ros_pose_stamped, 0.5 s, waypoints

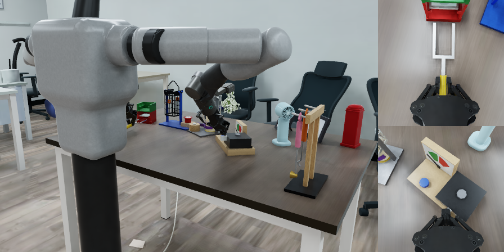R 438 -203 75, 64 -7 -76, -10 -99 0, 0. L 449 307 34, 45 13 -89, 29 -96 0, 14. Camera -606 -781 417, 79 56 -26, 58 -81 0
right_pose: {position: {x: 0.4383, y: -0.2033, z: 0.0753}, orientation: {x: 0.938, y: -0.048, z: 0.344, w: 0.017}}
right_gripper: {position: 0.0000}
left_pose: {position: {x: 0.4494, y: 0.3067, z: 0.0341}, orientation: {x: -0.960, y: -0.143, z: -0.237, w: 0.034}}
left_gripper: {position: 0.0138}

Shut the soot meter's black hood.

right_pose: {position: {x: 0.4350, y: -0.1997, z: 0.0707}, orientation: {x: 0.937, y: -0.052, z: 0.344, w: 0.019}}
left_pose: {position: {x: 0.4498, y: 0.3067, z: 0.0338}, orientation: {x: -0.960, y: -0.148, z: -0.237, w: 0.029}}
left_gripper: {position: 0.0000}
